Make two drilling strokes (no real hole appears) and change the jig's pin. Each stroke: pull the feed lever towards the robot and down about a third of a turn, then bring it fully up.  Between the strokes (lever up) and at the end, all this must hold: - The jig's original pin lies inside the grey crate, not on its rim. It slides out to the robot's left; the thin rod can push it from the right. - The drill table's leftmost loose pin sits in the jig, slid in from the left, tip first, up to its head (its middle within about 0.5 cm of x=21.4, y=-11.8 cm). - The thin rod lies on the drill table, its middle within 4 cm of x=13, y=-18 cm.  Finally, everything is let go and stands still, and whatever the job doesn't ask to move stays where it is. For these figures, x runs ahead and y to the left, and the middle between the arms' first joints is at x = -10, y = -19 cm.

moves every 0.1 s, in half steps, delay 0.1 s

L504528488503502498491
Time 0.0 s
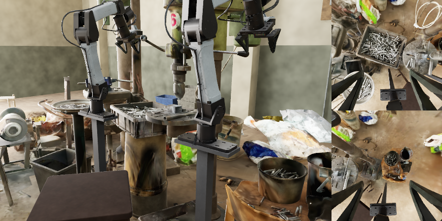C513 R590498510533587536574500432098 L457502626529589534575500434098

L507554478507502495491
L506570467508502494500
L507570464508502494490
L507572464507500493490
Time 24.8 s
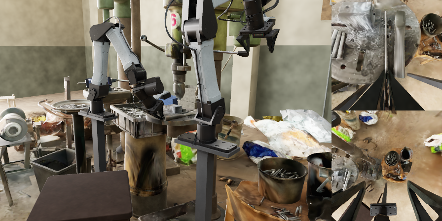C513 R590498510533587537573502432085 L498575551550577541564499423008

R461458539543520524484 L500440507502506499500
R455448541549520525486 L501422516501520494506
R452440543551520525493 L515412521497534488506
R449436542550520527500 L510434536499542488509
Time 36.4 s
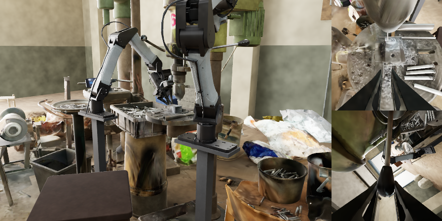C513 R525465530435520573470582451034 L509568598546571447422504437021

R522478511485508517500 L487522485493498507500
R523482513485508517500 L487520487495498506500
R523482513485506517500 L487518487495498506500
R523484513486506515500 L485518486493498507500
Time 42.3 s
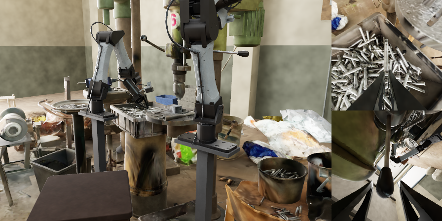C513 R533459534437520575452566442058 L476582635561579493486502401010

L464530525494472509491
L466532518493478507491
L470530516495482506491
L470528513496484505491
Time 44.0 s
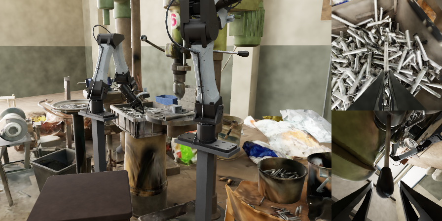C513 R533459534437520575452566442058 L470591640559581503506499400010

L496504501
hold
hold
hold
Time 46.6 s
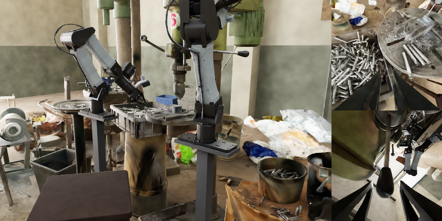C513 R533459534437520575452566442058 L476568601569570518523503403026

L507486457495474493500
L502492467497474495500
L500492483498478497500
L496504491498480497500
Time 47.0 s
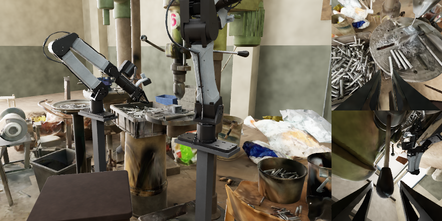C513 R533459534437520575452566442058 L479565592571567522528502404026

L498510494498484497500
L500512493499488496500
L503506493499490496500
L501510494501490497500
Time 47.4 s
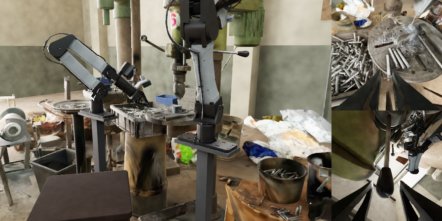C513 R533459534437520575452566442058 L479567590570566525533501406026

L503510493501492497500
L502510492499492498500
L501506494499494498500
L502500499501494497500
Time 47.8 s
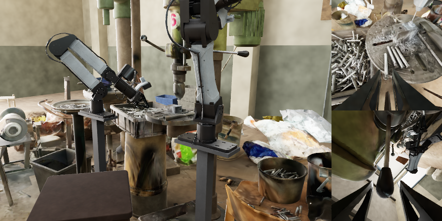C513 R533459534437520575452566442058 L479570588570566526535500406026

L501496502501496497500
L503496501
L503494501
L503494501
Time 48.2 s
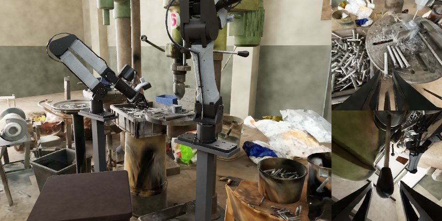C513 R533459534437520575452566442058 L479570588570566527536501407026

L503496501
L503496501
L502496499
hold
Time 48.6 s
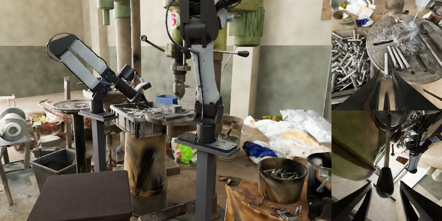C513 R533459534437520575452566442058 L479570588570566528537500407026

hold
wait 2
L497510499498500504500
L494520499496500508500
L494520499496500508500
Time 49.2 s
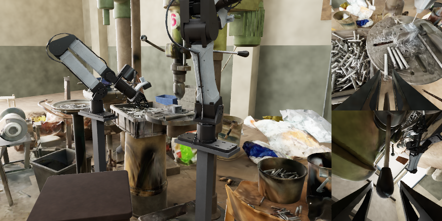C513 R533459534437520575452566442058 L479570588570566528537500407026

L496518498497500507500
L499516498496500505500
L498520501497500507500
L497520499497500507500
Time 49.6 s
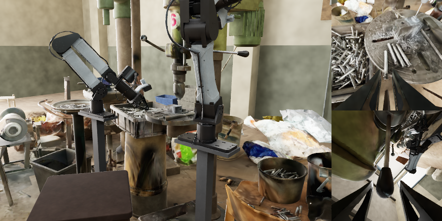C513 R533459534437520575452566442058 L479572588567569527537500407026

L499518498497500507500
L499516498496500505500
L500510500
L500504500
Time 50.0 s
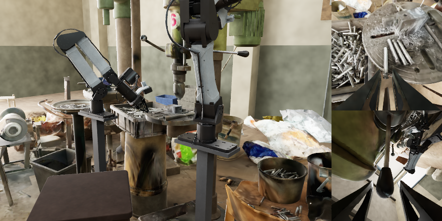C513 R533459534437520575452566442058 L478575588565572526537500407026

hold
hold
L500502500500502500474
L500502500500502500474
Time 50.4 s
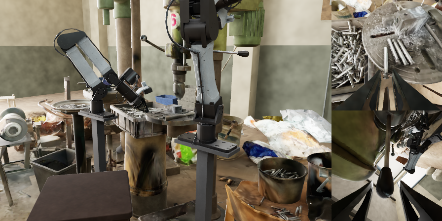C513 R533459534437520575452566442058 L478575588565572526537500407018

L500502500498502501491
L501502502500500500491
L500502500500500500491
L500474500500508500491
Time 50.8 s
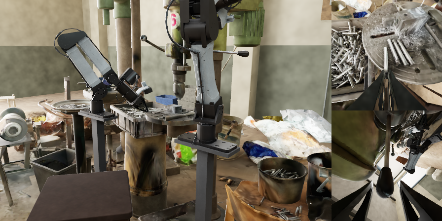C513 R533459534437520575452566442058 L478575588565571526537500407010

L500446500500516500491
L513438508499530496491
L540430516501542484491
L551442518503554483491
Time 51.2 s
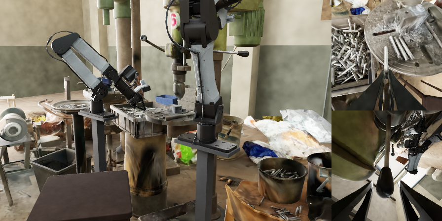C513 R533459534437520575452566442058 L476572590563574522533499406010

L547462509501562487491
L546472507503566486491
L553468510504566481491
L553464514506566477491
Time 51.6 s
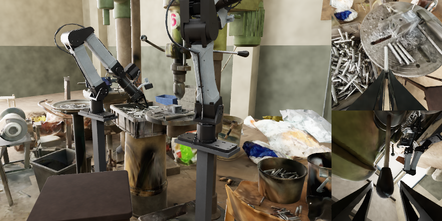C513 R533459534437520575452566442058 L479571594566575504512495401010

L554462519505566475491
L550466519506564477491
L548468520506564477491
L547468523506562474491
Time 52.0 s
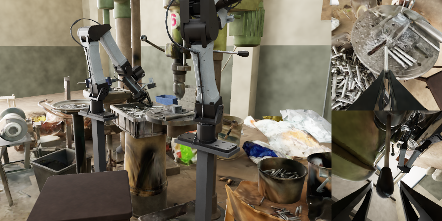C513 R533459534437520575452566442058 L484571597566573482484490402010

L548470528508560473491
L546470529510558472491
L545472530510558472491
L546476532508556470491
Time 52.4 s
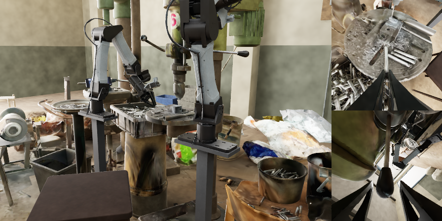C513 R533459534437520575452566442058 L488571601561569462457488410010

L546480532508556470491
L545486527507552471491
L543490524510546472491
L539494517509538474491
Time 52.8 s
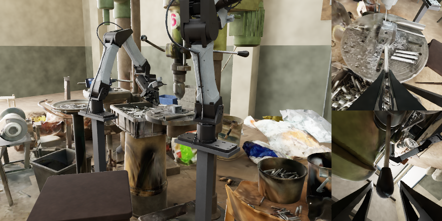C513 R533459534437520575452566442058 L493571605552565445435489425010

L534494508507530478491
L531496503504524481491
L531496496501520484491
L530498494500518486491
